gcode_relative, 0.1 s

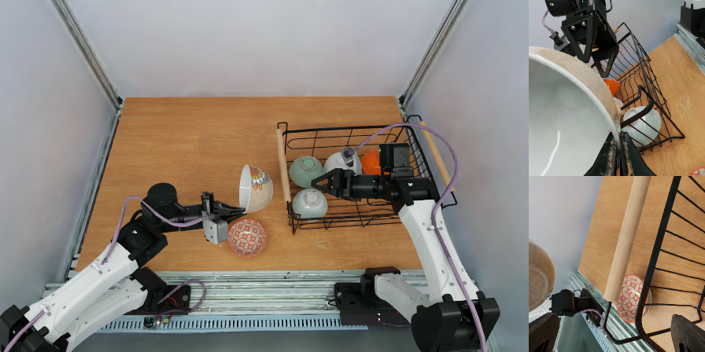R 225 -151 248, 29 83 -47, 27 -54 -80, 73. L 150 48 262, 18 -97 -15, -73 -3 -68, 3. Camera -151 2 941, 51 -1 -86, -1 -100 1

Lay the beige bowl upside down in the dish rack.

T1 G91 G1 X-2.2 Y2.3 Z14.0 A2.7 B-1.9 C1.4 S74.4
T2 G91 G1 X2.4 Y-5.8 Z3.0 A-2.8 B0.2 C-1.2 S0.0
